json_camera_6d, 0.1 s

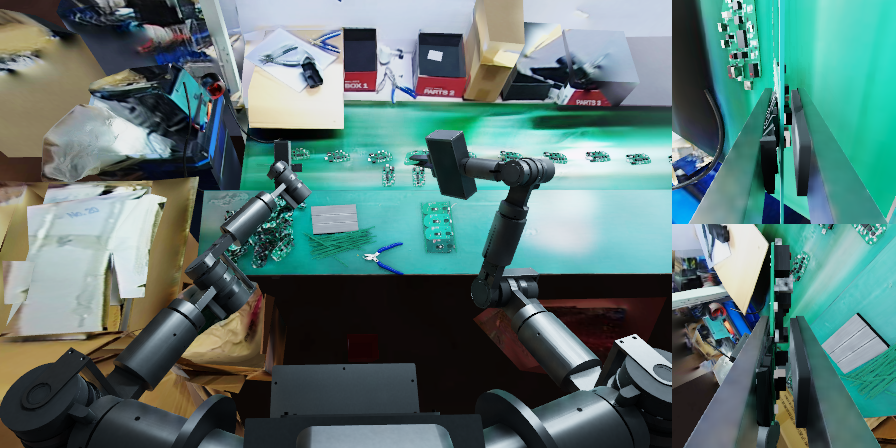R 214 -172 1140, -56 -21 80, 36 81 46, 8. L -165 -192 1429, -2 -16 99, 1 99 16, 6. Camera 1266, 0 -42 -91
{"right": {"position": [0.214, -0.172, 1.140], "rotation": [0.750, -0.544, 0.376, 0.356, 0.811, 0.464], "gripper": 0.008}, "left": {"position": [-0.165, -0.192, 1.429], "rotation": [1.000, -0.013, 0.015, 0.011, 0.987, 0.160], "gripper": 0.006}}

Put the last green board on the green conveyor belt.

{"right": {"position": [0.214, -0.172, 1.140], "rotation": [0.751, -0.543, 0.376, 0.354, 0.812, 0.464], "gripper": 0.000}, "left": {"position": [-0.164, -0.192, 1.429], "rotation": [1.000, -0.012, 0.016, 0.009, 0.987, 0.159], "gripper": 0.000}}
